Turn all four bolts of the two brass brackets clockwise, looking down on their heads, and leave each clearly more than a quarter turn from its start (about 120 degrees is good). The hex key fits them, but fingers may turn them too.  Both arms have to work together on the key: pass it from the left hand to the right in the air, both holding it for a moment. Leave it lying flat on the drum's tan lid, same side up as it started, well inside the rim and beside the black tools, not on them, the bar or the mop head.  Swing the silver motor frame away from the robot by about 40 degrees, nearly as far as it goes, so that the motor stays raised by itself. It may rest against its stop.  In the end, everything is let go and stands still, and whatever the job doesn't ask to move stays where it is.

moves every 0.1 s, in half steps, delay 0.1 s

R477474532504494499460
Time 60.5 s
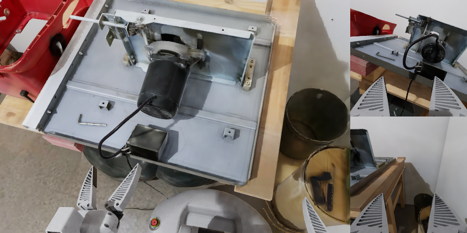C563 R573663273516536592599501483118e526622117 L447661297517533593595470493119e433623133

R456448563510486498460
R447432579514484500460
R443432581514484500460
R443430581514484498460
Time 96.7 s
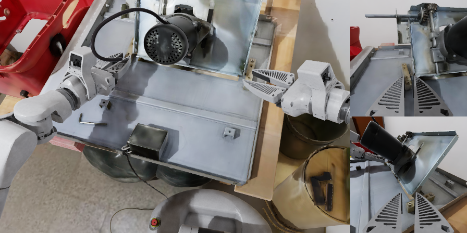C563 R534656355435543563570500572032e601634220 L447659381538546580590499457022e381624236

L511498502502486498500
L501500508500476500500
L513500504500484498500
L514494501
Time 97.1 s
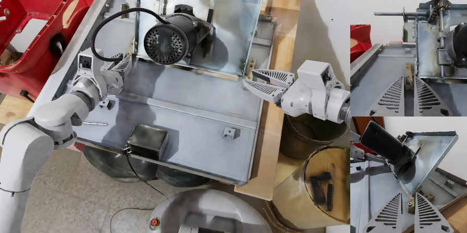C563 R534656355435543563570500572032e601634220 L447660382525546585596499473022e388633238

L504496499
L502496500
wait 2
L496500501500500502495
L494502503502500502495
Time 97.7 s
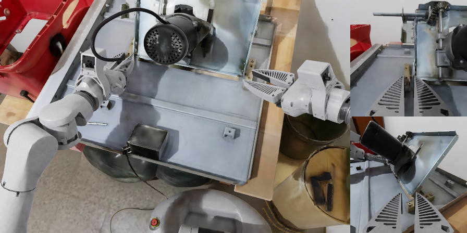C563 R534656355435543563570500572032e601634220 L448659382524546585596498474021e389634238

L491502504502500502493
L489506504
L491504504
L494502501
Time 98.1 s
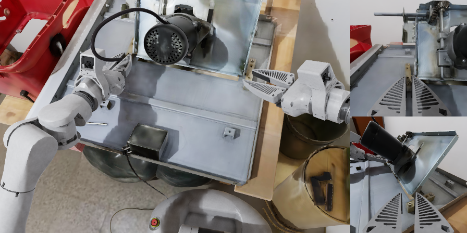C563 R534656355435543563570500572032e601634220 L447660383524545586596499473013e389634238

hold
hold
hold
hold
hold
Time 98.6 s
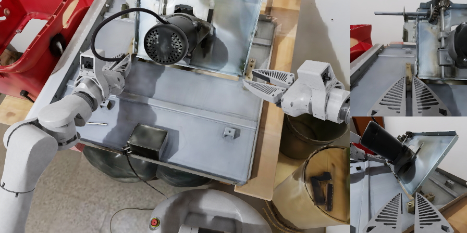C563 R534656355435543563570500572032e601634220 L447660383524545586596499474013e388634238

L498500502
L498502502
L498504500
L500504500
L500506500
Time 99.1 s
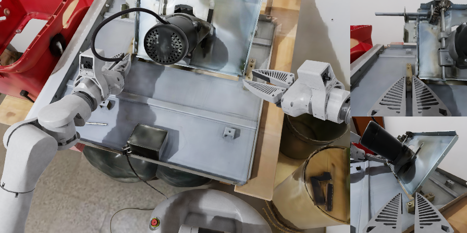C563 R534656355435543563570500572032e601634220 L446660383524545586596499474013e388634237

L500506500
L500506500
L500506500
L500506500
L502506500
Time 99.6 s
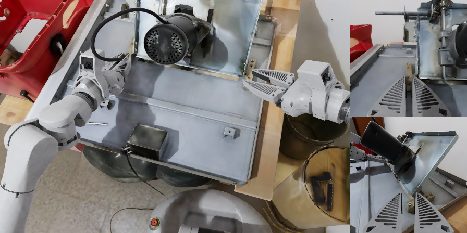C563 R534656355435543563570500572032e601634220 L446661383524545586596499474013e388634237

L502506500
L500506500
L500506500
L500506498
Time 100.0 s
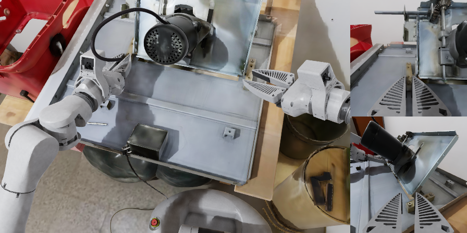C563 R534656355435543563570500572032e601634220 L447661383524545586596499474013e388634237

L500508498
L500506500
L500504500
L500506500
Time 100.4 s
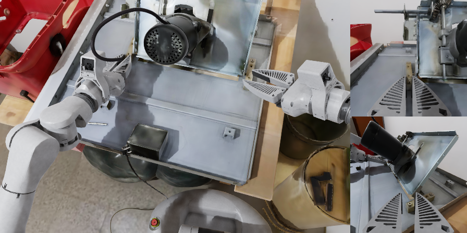C563 R534656355435543563570500572032e601634220 L446662383524545586596499474013e388634237

L500506500
L500506500
L500506500
L500508500
L500500500
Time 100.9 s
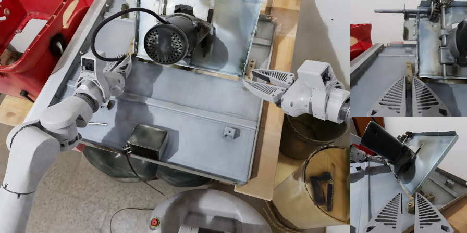C563 R534656355435543563570500572032e601634220 L447662383524545586596499474013e388634237

hold
hold
hold
hold
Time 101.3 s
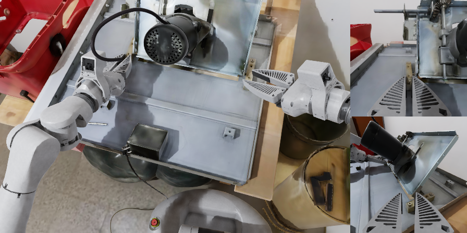C563 R534656355435543563570500572032e601634220 L447662383524545586596499473013e388634237

hold
L500502500
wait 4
L500504498
L500506498
L500506498502500500495
L500506498500500500495
L500506498500500500495
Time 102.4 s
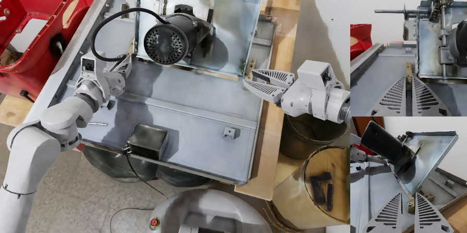C563 R534656355435543563570500572032e601634220 L447662383524544586596499474013e388634237

L500506498500502500506
L500506498
L500506498
L500506498
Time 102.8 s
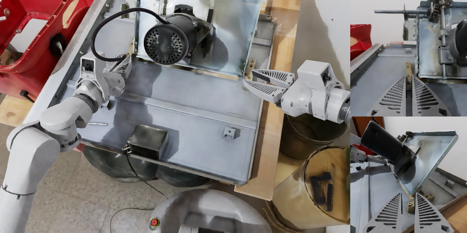C563 R534656355435543563570500572032e601634220 L447662383525544586596499473013e388634236

L500506498
L500506498
L500506498
L500506498
L500506498
L500506498498500500514
L499506496
L499504496498500500496
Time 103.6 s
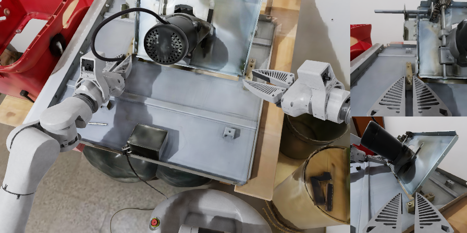C563 R534656355435543563570500572032e601634220 L446662383525544586596499473020e388634236

L500498498500500500492
L500494498
L498492498
L498492498502500502495
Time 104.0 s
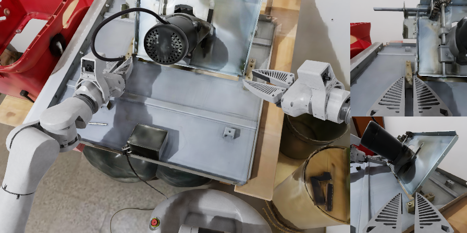C563 R534656355435543563570500572032e601634220 L447663383525545586596499473018e388634236

L498492500502500502495
L498494500502500500506
L498494500
L498494500
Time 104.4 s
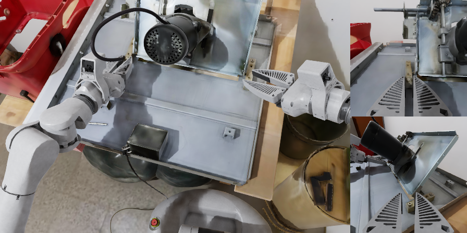C563 R534656355435543563570500572032e601634220 L447663383525545586596499473018e388634236

L498494500
L498494500
L498498500
L498502500
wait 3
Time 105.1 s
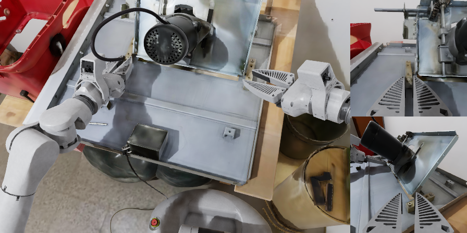C563 R534656355435543563570500572032e601634220 L447663383525544586596498473018e388634236

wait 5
L498500500500500502514
hold
L498500500500500502496
L498498502500500502492
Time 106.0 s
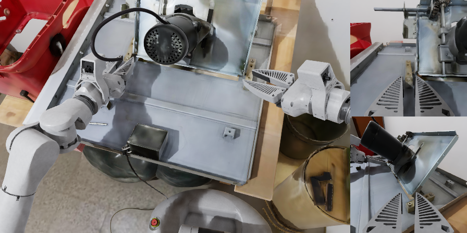C563 R534656355435543563570500572032e601634220 L447663382525545586596499473027e388634236

L498498502500500502493
hold
hold
hold
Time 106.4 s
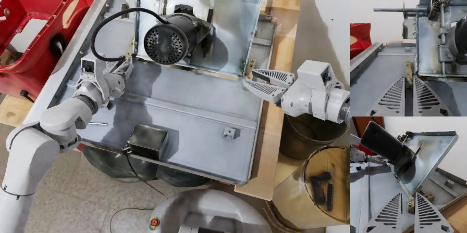C563 R534656355435543563570500572032e601634220 L447663383525545586596499473018e388634236

L498498500
hold
L498492498
L497488496
L498484500
L503482504
L503482508500500500506
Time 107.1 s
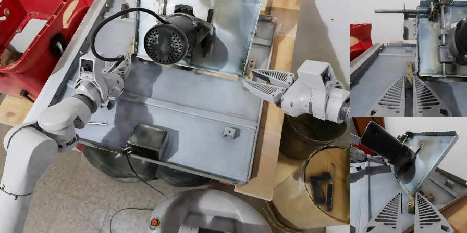C563 R534656355435543563570500572032e601634220 L446661382524545586596500473018e388634237

L504484511500500500506
L505492507
L505496503
L504500499
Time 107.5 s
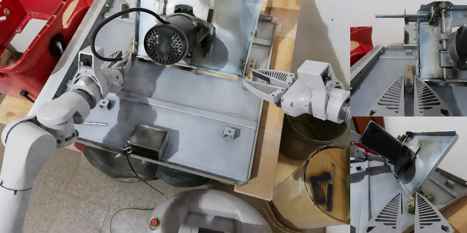C563 R534656355435543563570500572032e601634220 L446659384524545586596501473022e388633238

hold
L504500499
L504500499
L504500499
L504500497
L504500497
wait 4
L502504500500492500495
L502508498500484500495
L509508496500486498493
L510504498
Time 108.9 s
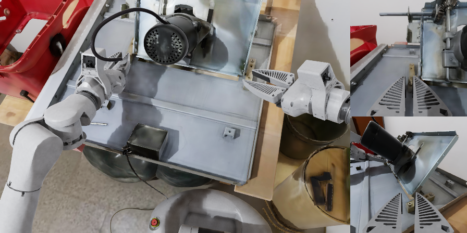C563 R534656355435543563570500572032e601634220 L445660384517545587598501481016e391636239

L506502499
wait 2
L502500500
L504502499
L504502499
L504502501
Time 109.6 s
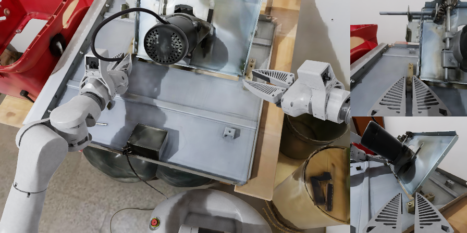C563 R534656355435543563570500572032e601634220 L446661384516545588598500482014e393638239

L502502502
hold
L496500503
L496502503
L498502502
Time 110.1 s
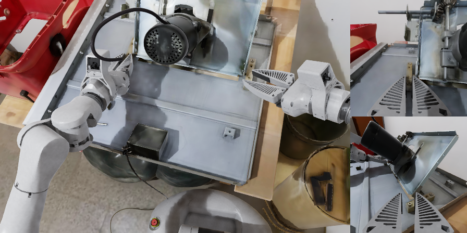C563 R534656355435543563570500572032e601634220 L447661383516546587598500482014e393638239

L498504502
L498504502
L498504502
hold
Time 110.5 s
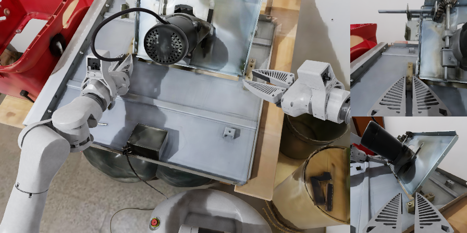C563 R534656355435543563570500572032e601634220 L447662384516546588598500482014e393638239

L498502502
L498504502
L498504502
L498504500
L500500500
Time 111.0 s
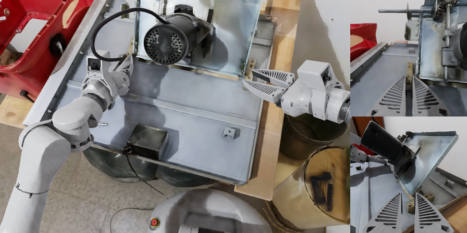C563 R534656355435543563570500572032e601634220 L447662384516545588598500482014e393638239

hold
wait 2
L500500500500500500495
L500500500500500500495
L500500500500500500495
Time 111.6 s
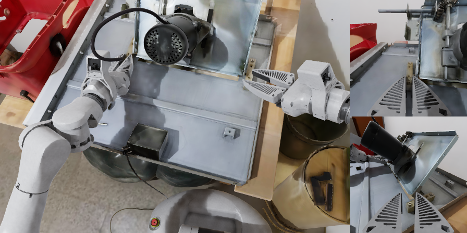C563 R534656355435543563570500572032e601634220 L447662384516545588598500482013e393638239

L498500500500500500495
L498502500500500500495
L500502500500500500495
L500500500500500500506
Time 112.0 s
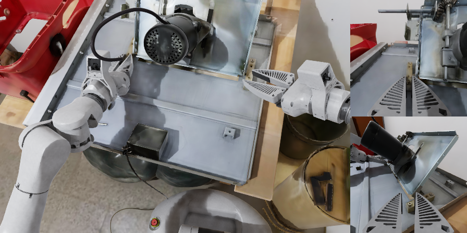C563 R534656355435543563570500572032e601634220 L447662384516545588598500482012e393638239

hold
hold
hold
L500502500500500500514
